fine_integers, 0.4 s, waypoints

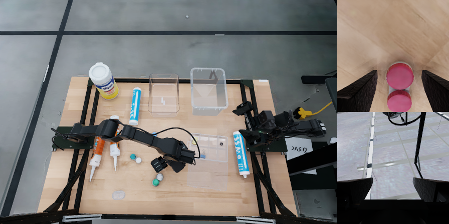R -13 -258 326, -5 85 53, -99 -13 10, 80. L -104 5 16, 1 0 -100, -59 81 0, 48. Camera -289 9 1040, 40 0 -92, 1 -100 0
-1295,-25775,32625,-7847,8331,15870,7980,-10428,523,1603,-9787,29779,27,4755

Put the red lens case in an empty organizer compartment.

-1323,-25781,32615,-7848,8332,15870,7980,-10561,621,1415,-9712,29778,-17,0
